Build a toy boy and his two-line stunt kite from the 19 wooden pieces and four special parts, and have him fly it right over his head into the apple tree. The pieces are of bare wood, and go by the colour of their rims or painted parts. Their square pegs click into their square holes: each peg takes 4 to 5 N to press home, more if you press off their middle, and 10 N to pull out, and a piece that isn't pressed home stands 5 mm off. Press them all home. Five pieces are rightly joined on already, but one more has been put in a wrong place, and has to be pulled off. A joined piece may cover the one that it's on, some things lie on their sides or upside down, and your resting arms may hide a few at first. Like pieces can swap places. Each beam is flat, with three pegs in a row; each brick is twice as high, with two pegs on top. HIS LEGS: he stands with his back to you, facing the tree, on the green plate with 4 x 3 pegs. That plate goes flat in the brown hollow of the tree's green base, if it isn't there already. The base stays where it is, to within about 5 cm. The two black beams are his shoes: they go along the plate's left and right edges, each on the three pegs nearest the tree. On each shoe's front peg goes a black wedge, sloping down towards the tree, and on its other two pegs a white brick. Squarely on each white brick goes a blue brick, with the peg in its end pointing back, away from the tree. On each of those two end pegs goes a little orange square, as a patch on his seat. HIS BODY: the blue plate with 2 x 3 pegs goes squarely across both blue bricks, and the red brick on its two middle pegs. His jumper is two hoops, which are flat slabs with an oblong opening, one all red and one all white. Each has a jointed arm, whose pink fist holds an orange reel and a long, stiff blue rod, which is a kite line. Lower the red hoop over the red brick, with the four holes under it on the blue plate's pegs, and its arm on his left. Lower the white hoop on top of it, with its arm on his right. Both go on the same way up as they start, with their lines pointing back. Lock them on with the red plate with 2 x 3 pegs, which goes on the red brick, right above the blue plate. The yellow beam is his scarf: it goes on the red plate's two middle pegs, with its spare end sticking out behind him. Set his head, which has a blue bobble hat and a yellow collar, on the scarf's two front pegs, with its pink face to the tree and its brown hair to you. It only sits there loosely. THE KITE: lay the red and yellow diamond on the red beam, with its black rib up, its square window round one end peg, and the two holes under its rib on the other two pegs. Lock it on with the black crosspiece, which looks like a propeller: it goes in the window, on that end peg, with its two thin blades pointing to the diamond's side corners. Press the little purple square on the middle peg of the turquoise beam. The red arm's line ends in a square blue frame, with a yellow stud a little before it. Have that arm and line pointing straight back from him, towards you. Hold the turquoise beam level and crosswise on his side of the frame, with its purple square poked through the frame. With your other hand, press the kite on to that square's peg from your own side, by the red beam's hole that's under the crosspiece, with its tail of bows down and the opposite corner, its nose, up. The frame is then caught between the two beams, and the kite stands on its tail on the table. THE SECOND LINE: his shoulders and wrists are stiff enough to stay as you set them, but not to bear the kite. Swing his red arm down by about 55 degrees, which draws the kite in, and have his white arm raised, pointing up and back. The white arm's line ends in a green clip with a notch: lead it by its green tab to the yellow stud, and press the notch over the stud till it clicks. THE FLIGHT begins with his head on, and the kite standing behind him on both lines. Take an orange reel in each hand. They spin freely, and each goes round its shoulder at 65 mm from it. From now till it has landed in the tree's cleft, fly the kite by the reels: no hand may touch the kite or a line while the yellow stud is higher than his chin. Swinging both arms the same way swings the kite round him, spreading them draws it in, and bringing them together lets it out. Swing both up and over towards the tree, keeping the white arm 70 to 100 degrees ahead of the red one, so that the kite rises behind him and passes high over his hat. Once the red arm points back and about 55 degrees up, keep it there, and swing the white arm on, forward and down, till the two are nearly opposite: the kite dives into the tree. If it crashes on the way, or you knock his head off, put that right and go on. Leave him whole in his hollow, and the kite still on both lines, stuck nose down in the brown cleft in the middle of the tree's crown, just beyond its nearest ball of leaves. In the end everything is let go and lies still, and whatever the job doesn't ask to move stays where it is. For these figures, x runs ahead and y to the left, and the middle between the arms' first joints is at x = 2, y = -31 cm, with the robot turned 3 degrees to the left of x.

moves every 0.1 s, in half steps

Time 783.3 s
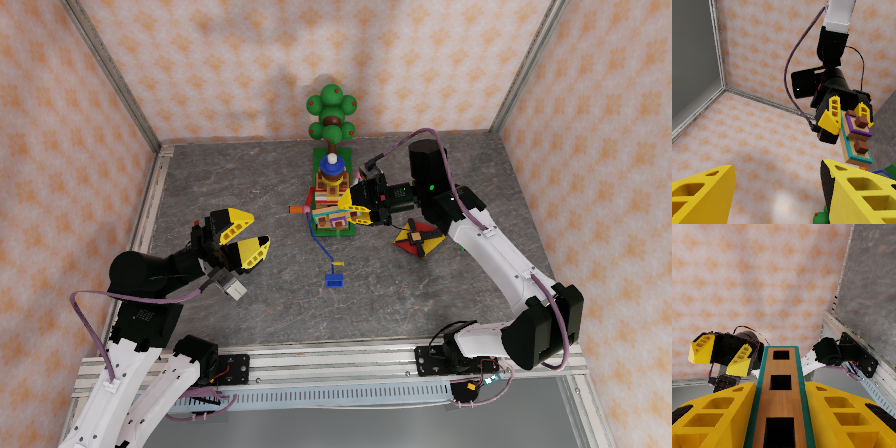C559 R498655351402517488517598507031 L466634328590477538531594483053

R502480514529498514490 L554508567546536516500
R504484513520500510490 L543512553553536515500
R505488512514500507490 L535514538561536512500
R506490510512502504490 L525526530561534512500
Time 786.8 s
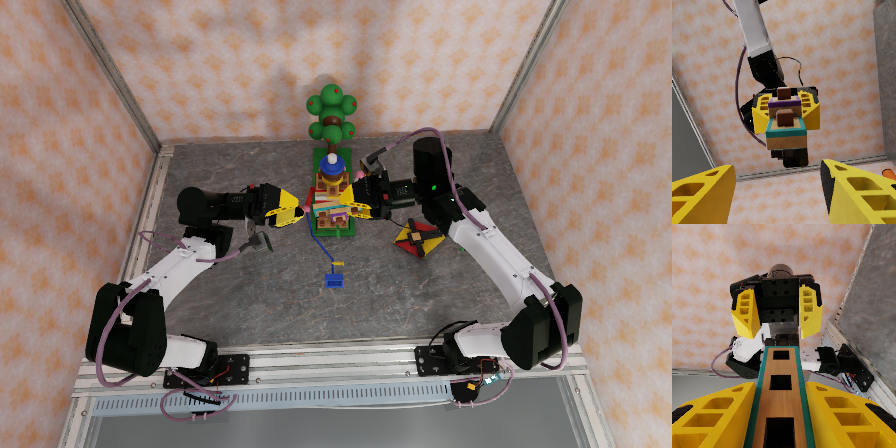C559 R499653353401512489510598519031 L481654351599491490511596524053

L521506508490498502500
L524504505490498502500
L523502507492498503500
L517502506493496501500
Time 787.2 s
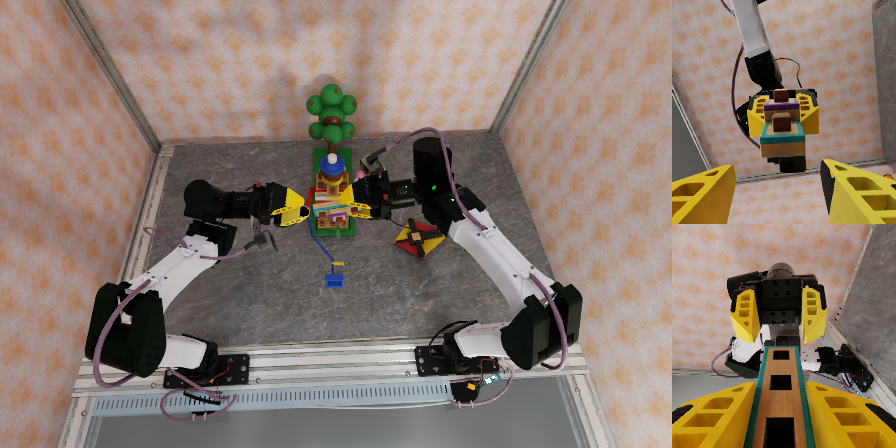C559 R499653353401512489510598519031 L484654352599492490511597523053

L511502505493496501500
L507504504493496501500
L506504501494496499500
L506500501
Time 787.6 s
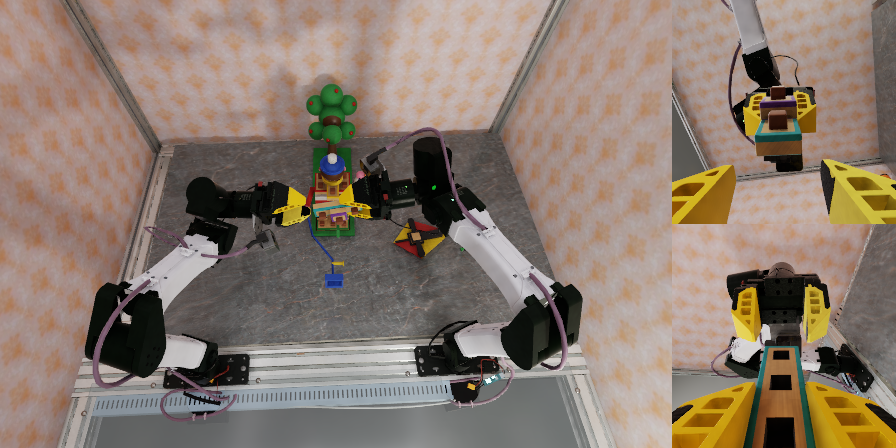C559 R499653353401512489510598519031 L484654352599492491510597521053

L505500498
L505500498
L505502498
L505502498
L505502498
L505502498
L505502498
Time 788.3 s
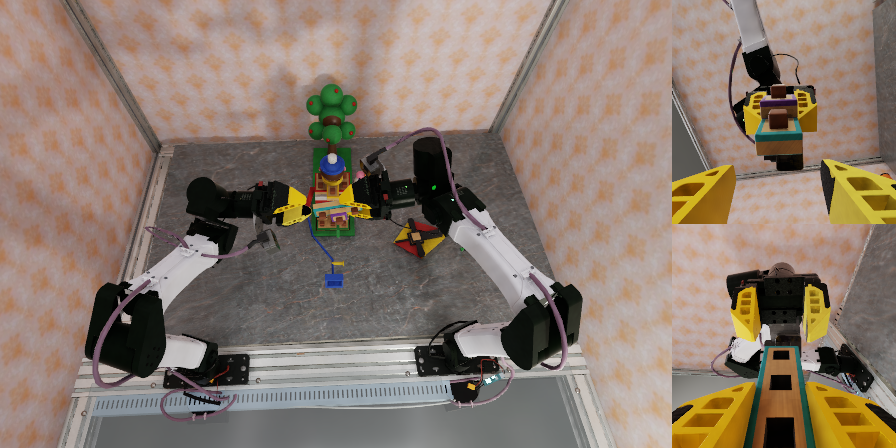C559 R499653353401512489510598519031 L484654353599492491510597521053

L504502497
hold
hold
L499504497
